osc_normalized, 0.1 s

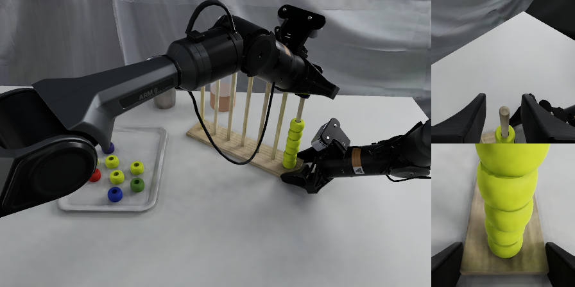R 432 -176 12, 39 72 -58, 87 -49 -2, 71. L 450 -162 216, 60 -57 -57, -69 -72 0, 32. Camera -62 -20 513, 74 3 -67, 5 -100 2

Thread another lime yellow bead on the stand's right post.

[0.000, 0.000, 0.000, 0.000, 0.000, 0.000, -0.26, 0.000, 0.000, 0.000, 0.000, 0.000, 0.000, 0.36]
